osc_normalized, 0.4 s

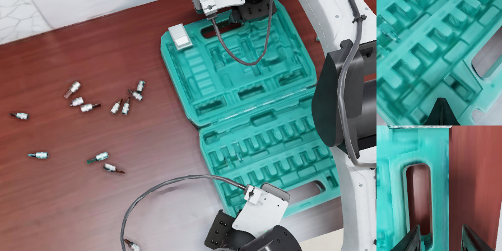R 521 -195 51, 16 28 -95, 98 6 19, 37. L 164 -113 41, 48 -44 -76, -68 -74 0, 0. Camera 142 -6 769, 26 -7 -96, -29 -96 -1

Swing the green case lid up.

[0.013, 0.020, -0.072, 0.000, 0.000, 0.000, 0.23, 0.004, 0.000, 0.000, 0.000, 0.000, 0.000, 1.00]
